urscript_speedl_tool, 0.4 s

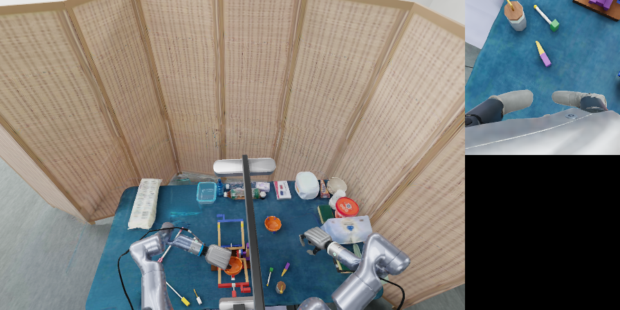R 342 1074 443, -38 90 -20, -46 0 89, 22, tips -11 100 116, -23 127 134, -28 81 85, -45 83 78, -63 85 73. L -34 1137 402, 19 98 9, 88 -13 -45, 4, tips -7 96 110, 14 109 141, 16 84 79, 34 90 74, 51 88 66. Camera 1247, 0 72 69, 100 0 0

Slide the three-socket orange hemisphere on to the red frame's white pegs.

speedl(in_tool([0.000, 0.000, 0.000, 0.00, 0.00, 0.00]), a=5) # right
rq_move(188) # right
set_thumb([0.000, 0.000, 0.000]) # right
set_index([0.000, 0.000, 0.000]) # right
set_middle([0.000, 0.000, 0.000]) # right
set_ring([0.000, 0.000, 0.000]) # right
set_little([0.000, 0.000, 0.000]) # right
speedl(in_tool([-0.016, 0.004, 0.030, 0.00, 0.00, 0.00]), a=5) # left
rq_move(255) # left
set_thumb([0.000, 0.000, 0.000]) # left
set_index([0.000, 0.000, 0.000]) # left
set_middle([0.000, 0.000, 0.000]) # left
set_ring([0.000, 0.000, 0.000]) # left
set_little([0.000, 0.000, 0.000]) # left
